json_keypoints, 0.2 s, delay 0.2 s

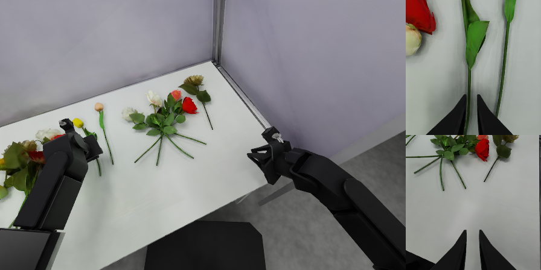R 433 -116 131, 53 56 -64, 72 -69 0, 16. L 458 400 40, 31 18 -93, 54 -84 2, 13. Base. Camera 220 26 607, 50 1 -87, 3 -100 1
{"right": {"points": [370.0, -183.6, 207.3, 420.4, -104.0, 130.8, 446.4, -128.8, 130.6]}, "left": {"points": [420.0, 379.2, 152.5, 466.5, 386.3, 40.9, 448.5, 414.1, 40.1]}, "base": [0.0, 0.0, 0.000]}

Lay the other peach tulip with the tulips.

{"right": {"points": [370.0, -183.5, 207.0, 420.3, -103.7, 130.7, 446.7, -128.7, 130.5]}, "left": {"points": [343.7, 400.1, 168.0, 391.9, 410.8, 56.9, 367.8, 441.7, 56.3]}}
